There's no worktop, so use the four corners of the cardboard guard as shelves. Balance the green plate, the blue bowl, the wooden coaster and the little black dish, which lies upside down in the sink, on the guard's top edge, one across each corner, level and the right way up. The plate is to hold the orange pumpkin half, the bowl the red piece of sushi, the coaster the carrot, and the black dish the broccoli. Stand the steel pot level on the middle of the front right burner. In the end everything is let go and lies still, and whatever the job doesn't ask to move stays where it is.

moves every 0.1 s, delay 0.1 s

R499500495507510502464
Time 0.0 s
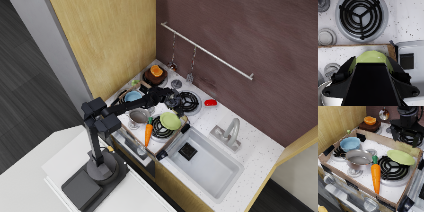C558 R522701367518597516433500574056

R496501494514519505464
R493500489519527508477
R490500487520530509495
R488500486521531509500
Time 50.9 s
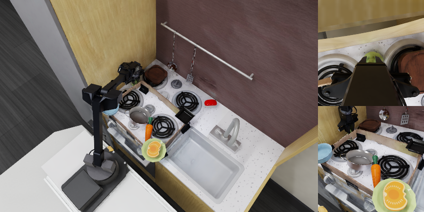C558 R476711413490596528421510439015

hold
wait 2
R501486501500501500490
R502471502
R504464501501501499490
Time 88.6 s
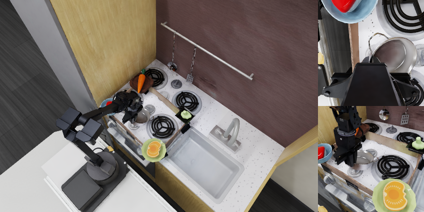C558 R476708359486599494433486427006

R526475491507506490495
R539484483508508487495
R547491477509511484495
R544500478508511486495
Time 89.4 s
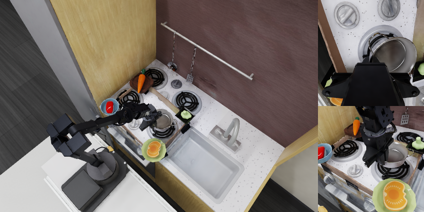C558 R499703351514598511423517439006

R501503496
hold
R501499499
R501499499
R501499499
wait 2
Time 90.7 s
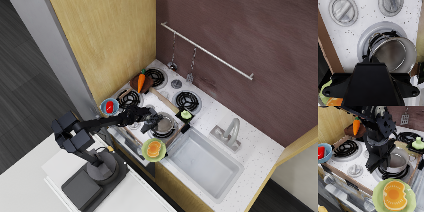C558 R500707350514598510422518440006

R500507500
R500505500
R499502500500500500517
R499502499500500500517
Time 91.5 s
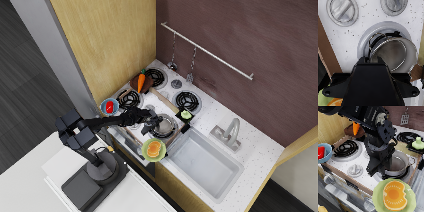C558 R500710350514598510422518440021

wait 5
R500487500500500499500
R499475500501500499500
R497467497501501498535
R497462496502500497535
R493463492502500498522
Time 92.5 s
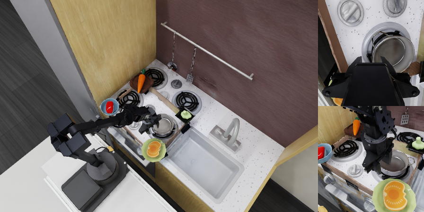C558 R498703348512599509422515439043

R492462491502500498505
R494469492501500497500
R497477495501500497500
R499488497
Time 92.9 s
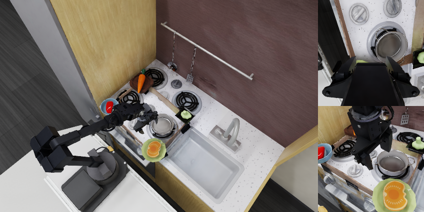C558 R494691345512599510422516440056

R500493499
R501496500
R501497500
R501497500
R501497500
R500498499
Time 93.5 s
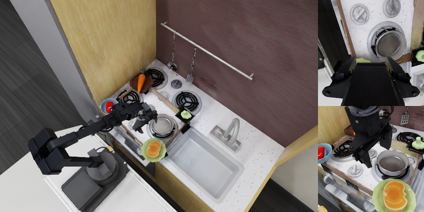C558 R494689345513599510422516440056

hold
hold
hold
hold
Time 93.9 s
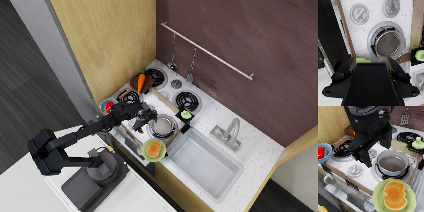C558 R494689345513599510422517440056

hold
hold
hold
hold
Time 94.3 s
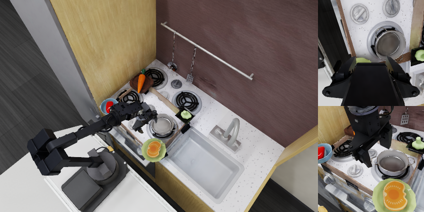C558 R494689344513599510422517440056

hold
hold
hold
hold
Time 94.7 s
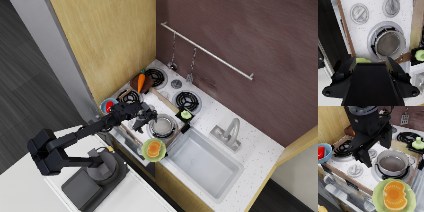C558 R494689344513599510422517440056

hold
hold
hold
hold
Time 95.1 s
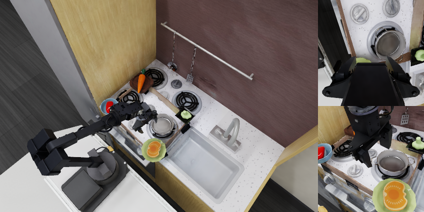C558 R494689344513599510422517440056

done
